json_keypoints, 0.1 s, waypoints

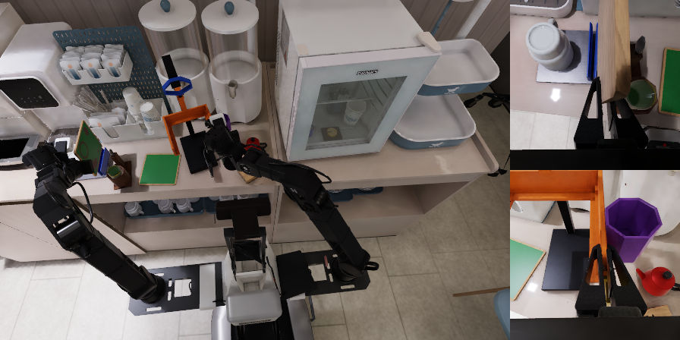R 423 66 210, 89 26 -38, 28 -96 0, 6. L 388 522 151, 75 8 -65, 6 -100 -4, 5. Camera -162 -17 917, 51 -4 -86, -10 -100 -2
{"right": {"points": [316.5, 34.6, 254.8, 419.5, 78.7, 209.8, 426.8, 53.7, 209.7]}, "left": {"points": [297.7, 512.7, 229.4, 388.9, 509.1, 150.5, 387.3, 534.5, 151.6]}}

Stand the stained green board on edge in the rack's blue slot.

{"right": {"points": [316.2, 34.5, 254.2, 420.3, 75.8, 209.9, 425.9, 56.6, 209.7]}, "left": {"points": [314.6, 524.1, 215.6, 406.9, 521.5, 138.3, 405.8, 541.5, 139.0]}}
